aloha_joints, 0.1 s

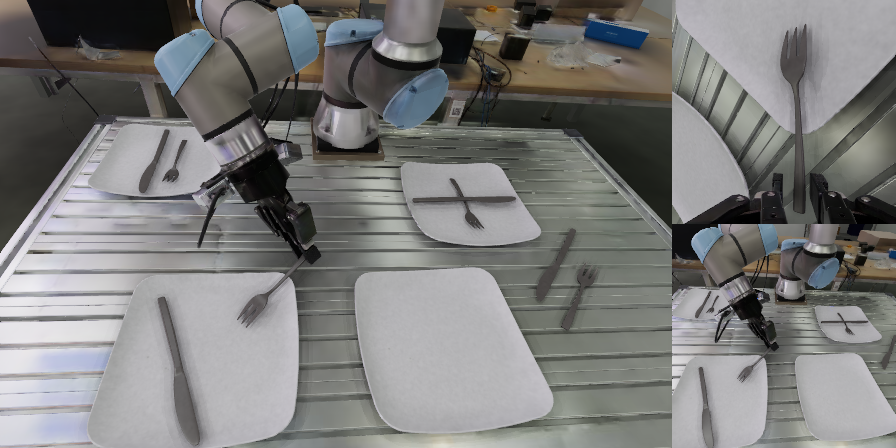R joints 32 -88 142 -127 -58 168, 378 -95 46, 31 48 -82, -68 -49 -55, 26. Camera 748 -104 483, -70 10 -71, 6 100 7
[0.550, -1.528, 2.473, -2.225, -1.007, 2.930, 0.30]

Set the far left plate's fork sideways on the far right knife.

[0.339, -1.434, 2.551, -2.127, -0.760, 2.631, 0.29]
